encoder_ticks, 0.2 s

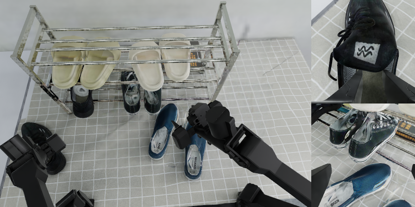R joints 44 62 57 -27 7 5, 261 -68 239, 69 50 -52, 59 -81 0, 86. L joints 41 54 30 -29 1 1, 196 463 92, 46 38 -80, 64 -77 0, 21. Camera -20 37 864, 47 -2 -88, -4 -100 0
2554,2751,2692,1743,2129,2103,86,2513,2667,2389,1719,2055,2057,21

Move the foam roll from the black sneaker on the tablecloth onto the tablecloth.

2554,2751,2692,1743,2129,2103,86,2511,2681,2389,1729,2055,2056,22
